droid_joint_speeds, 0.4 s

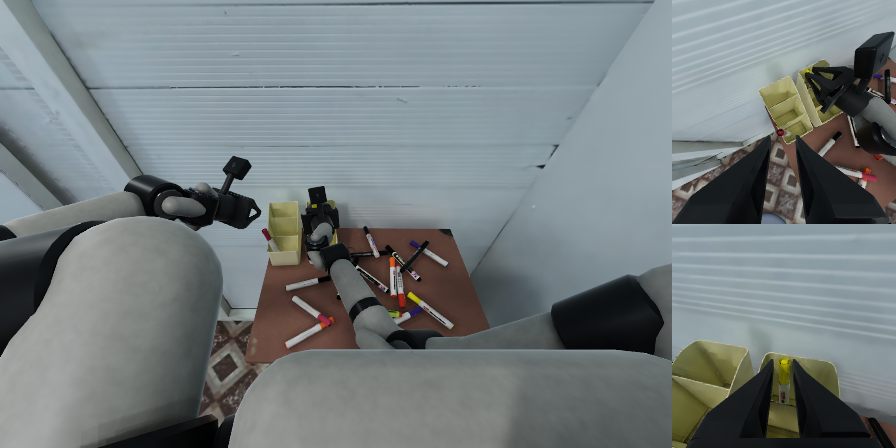R joints 10 -29 -17 -69 -30 -2 8, 643 124 134, 96 24 -17, 25 -97 3, 23. L joints -13 84 -19 -127 72 30 1, 520 265 226, 64 -31 -71, -43 -90 0, 29. Torso joints 689. Base. Camera 63 58 651, 70 0 -72, 0 -100 0

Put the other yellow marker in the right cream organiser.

[0.08, 0.06, -0.17, -0.32, 0.01, 0.28, -0.01, 0.75, 0.00, 0.00, 0.00, 0.00, 0.00, 0.00, 0.00, 0.66, 0.000, 0.000, 0.000, 0.000]
